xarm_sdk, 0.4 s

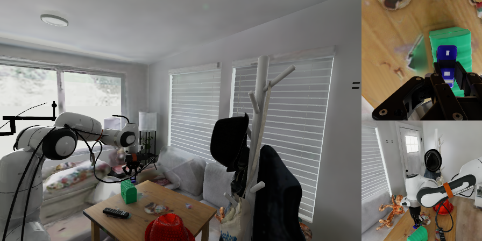R 532 198 141, -1 -2 -100, -92 40 0, 25. Camera -38 -744 647, 72 69 -12, 69 -72 3
arm.set_servo_cartesian([532.1, 197.7, 141.2, -180.0, -1.4, -113.3])
arm.set_gripper_position(236)

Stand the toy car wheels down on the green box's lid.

arm.set_servo_cartesian([519.9, 222.1, 144.3, -180.4, -0.2, -106.8])
arm.set_gripper_position(0)
